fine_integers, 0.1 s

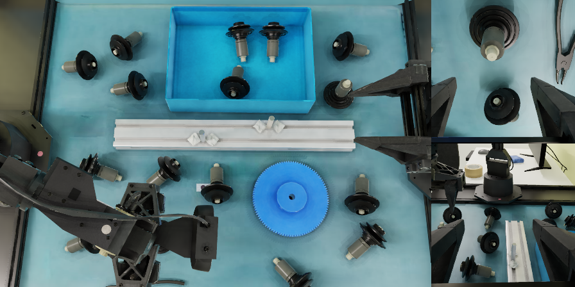R -1 -188 293, -1 100 5, 100 0 3, 61. L -160 132 135, 1 0 -100, -100 4 -1, 62. Camera -184 3 801, 27 3 -96, 1 -100 -2
-118,-18811,29252,-11536,-11936,-12504,6126,-15988,13246,13473,-21701,22610,-43,6180

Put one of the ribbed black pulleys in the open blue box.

-118,-18810,29256,-11534,-11936,-12506,6126,-15906,13137,11924,-21726,22552,-25,5580
